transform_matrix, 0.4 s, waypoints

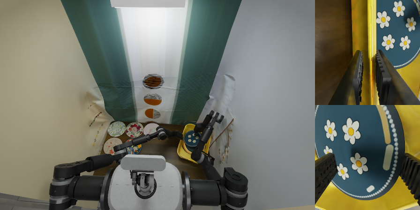R 517 -409 96, -14 14 -98, 22 -96 -17, 69. L 484 -243 72, 9 -70 -71, -29 -70 65, 13. Camera -109 -58 1276, 63 3 -77, 4 -100 -1
right matrix: 0.966 0.218 -0.136 0.517 0.236 -0.961 0.141 -0.409 -0.101 -0.168 -0.981 0.096; gripper: 0.069
left matrix: 0.954 -0.287 0.088 0.484 -0.148 -0.703 -0.696 -0.243 0.261 0.651 -0.713 0.072; gripper: 0.013

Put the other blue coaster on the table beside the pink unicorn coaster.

right matrix: 0.982 0.147 -0.117 0.516 0.173 -0.949 0.263 -0.373 -0.073 -0.278 -0.958 0.136; gripper: 0.066
left matrix: 0.954 -0.287 0.086 0.483 -0.150 -0.705 -0.693 -0.243 0.260 0.648 -0.716 0.070; gripper: 0.000
